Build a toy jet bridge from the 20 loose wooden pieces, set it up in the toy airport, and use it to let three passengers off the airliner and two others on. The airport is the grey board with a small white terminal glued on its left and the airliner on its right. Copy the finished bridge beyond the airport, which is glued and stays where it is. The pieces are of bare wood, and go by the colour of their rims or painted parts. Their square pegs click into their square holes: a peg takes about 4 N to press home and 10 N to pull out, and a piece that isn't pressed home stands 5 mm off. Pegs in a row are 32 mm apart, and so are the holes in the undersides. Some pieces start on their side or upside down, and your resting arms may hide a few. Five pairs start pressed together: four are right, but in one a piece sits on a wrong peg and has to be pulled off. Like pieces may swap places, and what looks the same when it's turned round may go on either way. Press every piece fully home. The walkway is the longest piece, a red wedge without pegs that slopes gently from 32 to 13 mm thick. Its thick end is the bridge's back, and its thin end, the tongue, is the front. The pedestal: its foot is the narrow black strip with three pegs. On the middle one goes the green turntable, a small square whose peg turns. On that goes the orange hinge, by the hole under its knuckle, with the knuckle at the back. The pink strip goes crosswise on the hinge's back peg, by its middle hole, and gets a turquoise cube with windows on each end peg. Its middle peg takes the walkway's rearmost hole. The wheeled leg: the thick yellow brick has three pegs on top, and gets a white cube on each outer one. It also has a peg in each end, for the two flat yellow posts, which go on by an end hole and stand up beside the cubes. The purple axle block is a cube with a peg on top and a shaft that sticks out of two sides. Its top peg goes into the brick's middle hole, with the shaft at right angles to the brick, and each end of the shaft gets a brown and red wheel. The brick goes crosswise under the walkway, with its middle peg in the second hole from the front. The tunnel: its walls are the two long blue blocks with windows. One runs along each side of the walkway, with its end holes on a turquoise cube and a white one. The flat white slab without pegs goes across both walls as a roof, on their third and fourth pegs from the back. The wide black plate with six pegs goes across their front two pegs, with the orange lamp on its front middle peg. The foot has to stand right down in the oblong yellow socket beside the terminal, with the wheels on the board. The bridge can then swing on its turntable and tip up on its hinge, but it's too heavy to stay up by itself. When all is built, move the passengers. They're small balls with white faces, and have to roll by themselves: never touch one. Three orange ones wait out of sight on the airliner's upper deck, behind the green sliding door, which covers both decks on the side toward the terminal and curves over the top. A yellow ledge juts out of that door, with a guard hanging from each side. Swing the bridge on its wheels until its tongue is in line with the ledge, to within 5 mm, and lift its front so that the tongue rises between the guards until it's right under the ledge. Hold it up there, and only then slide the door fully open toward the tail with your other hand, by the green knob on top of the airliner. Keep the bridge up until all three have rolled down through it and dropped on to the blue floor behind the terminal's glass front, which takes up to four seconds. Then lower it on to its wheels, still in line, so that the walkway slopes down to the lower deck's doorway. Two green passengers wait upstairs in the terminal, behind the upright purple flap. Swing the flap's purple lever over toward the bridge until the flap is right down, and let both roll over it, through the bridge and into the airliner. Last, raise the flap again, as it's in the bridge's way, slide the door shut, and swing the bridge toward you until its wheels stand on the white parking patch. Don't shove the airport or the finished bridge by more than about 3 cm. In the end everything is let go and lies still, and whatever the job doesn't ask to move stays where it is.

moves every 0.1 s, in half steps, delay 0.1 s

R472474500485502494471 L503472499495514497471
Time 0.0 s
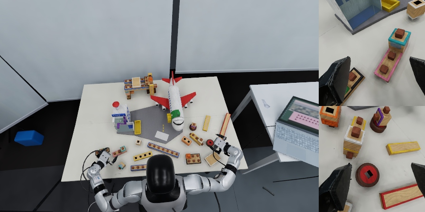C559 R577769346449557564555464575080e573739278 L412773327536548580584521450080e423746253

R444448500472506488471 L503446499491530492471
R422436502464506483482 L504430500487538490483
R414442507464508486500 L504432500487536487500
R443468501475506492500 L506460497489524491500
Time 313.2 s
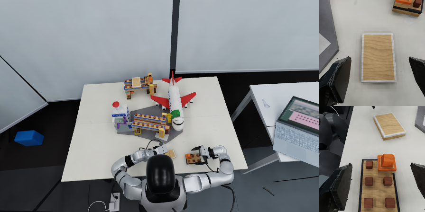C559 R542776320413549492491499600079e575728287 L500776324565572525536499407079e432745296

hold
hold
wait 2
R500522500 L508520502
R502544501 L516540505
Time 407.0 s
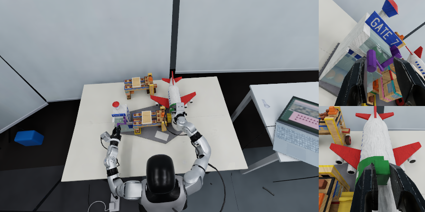C559 R519739395491537592600500510018e551728317 L420751364500510600569428507036e430756274

L504514509
L507506504
L507502504
L507502504500500500470
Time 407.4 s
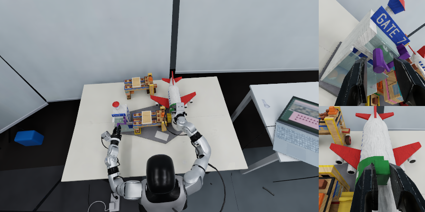C559 R519739395491537592600500510018e551728317 L420754365500511599570429508036e431756275

L507502504500502500470
L505500503500500500483
L505500503500502500492
L505500503500502500492
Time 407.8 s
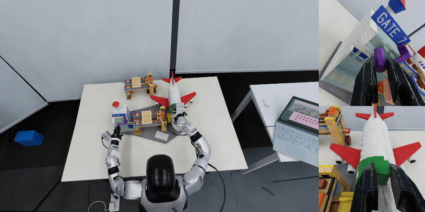C559 R519739395491537592600500510018e551728317 L420754365500511599570429508015e431756275

L506500501500502500492
L506500501
L505500503
L508494502498502515490
L511488502497502528490
L515484502496502542490
L517482503495500544490
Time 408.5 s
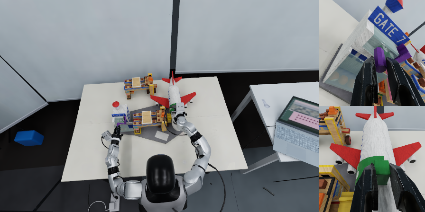C559 R519739395491537592600500510018e551728317 L421753365499511599576435508015e430756275

L517484503495500544490
L517486503495500544490
L520488502495500544490
L520488502495500544490
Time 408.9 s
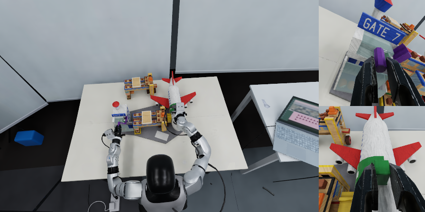C559 R519739395491537592600500510018e551728317 L422750366495513599590457510015e428754275

L520490502495502544490
L520490502493502543490
L521492503493502543490
L521494503493500543490
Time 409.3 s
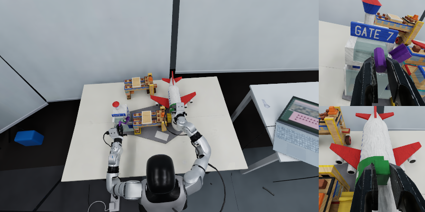C559 R519739395491537592600500510018e551728317 L425748366492514599598482510015e426752275

L522496502495500544490
L522496502495500544490
L522498502495500544490
L522500502493500543490
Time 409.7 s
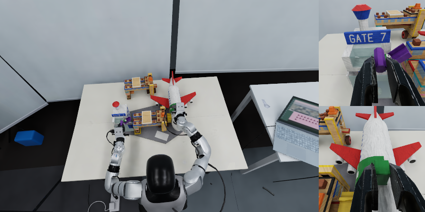C559 R519739395491537592600500510018e551728317 L428747366488514598599508511015e424749276

L522502502493500543490
L521502503494500541490
L520504502494500541490
L520506502494500541490
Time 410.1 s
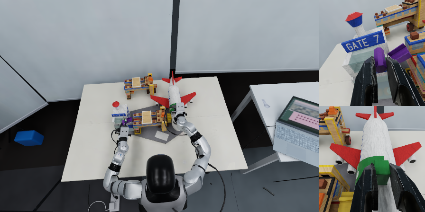C559 R519739395491537592600500510018e551728317 L431746366485513598594533510015e423747279

L520508502493500543490
L520508502493500543490
L518510501493500543490
L518512501494500541490
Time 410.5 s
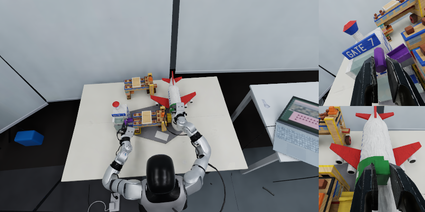C559 R519739395491537592600500510018e551728317 L434746367482511598583556509015e422744281

L512510500494500529490
L511510502495500527490
L511510502493500531490
L509510501495500527490
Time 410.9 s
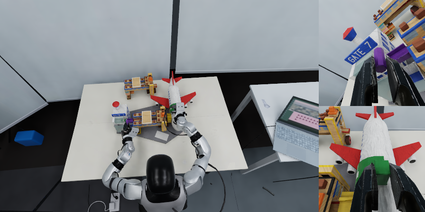C559 R519739395491537592600500510018e551728317 L437747367480509598570571508015e422743284

L504508500496498514490e506506506
L500506500e506510501
L500506500
L500506500
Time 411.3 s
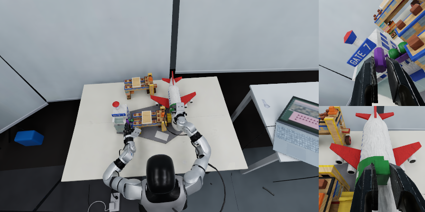C559 R519739395491537592600500510018e551728317 L438748367479508597563577508015e423743285

L500506500
L500506500
L500506500
L500506500
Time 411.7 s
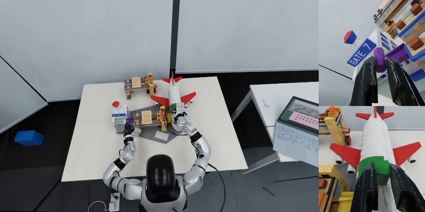C559 R519739395491537592600500510018e551728317 L438748367479508597563577508015e423743285

L500506500
L500506500
L500506500
L500506500
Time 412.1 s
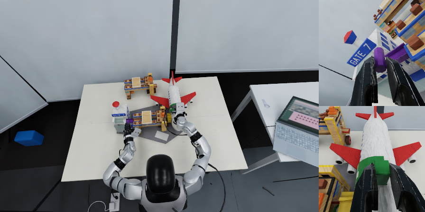C559 R519739395491537592600500510018e551728317 L438748367479508597563577508015e423743285

L500506500
L500506500
L500506500
L500506500
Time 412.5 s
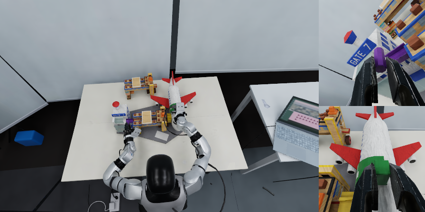C559 R519739395491537592600500510018e551728317 L438748367479508597563577508015e423743285

L500506500
L500506500
L500506500
L500506500
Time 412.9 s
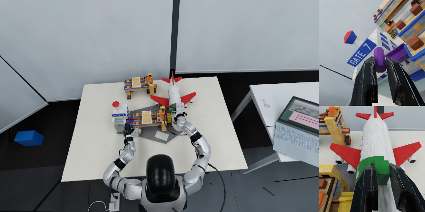C559 R519739395491537592600500510018e551728317 L438748367479508597563577508015e423743285

L500506500
L500506500
L500506500
L500506500
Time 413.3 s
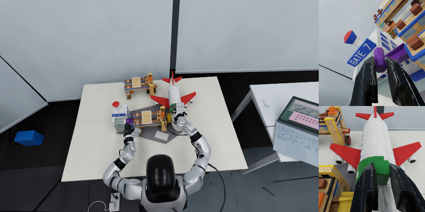C559 R519739395491537592600500510018e551728317 L438748367479508597563577508015e423743285

L500506500
L500506500
L500506500
L500506500
